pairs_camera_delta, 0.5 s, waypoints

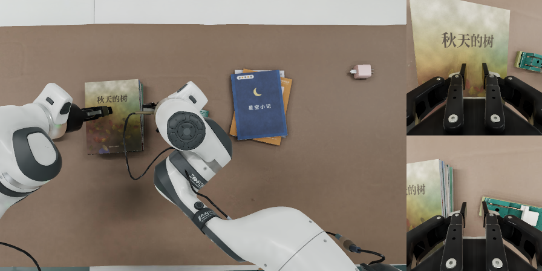R -117 -89 780, -26 -25 93, 96 -1 27, 26. L -294 -71 778, 38 -20 90, 91 -11 -40, 26. Camera 861, 0 -11 -99

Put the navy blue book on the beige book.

R: position x=+203 y=-14 z=+5 rotation rx=-3.3 ry=-2.3 rz=-1.6 grip=+1 | L: position x=+212 y=-23 z=-1 rotation rx=+1.1 ry=+2.1 rz=+0.2 grip=+1
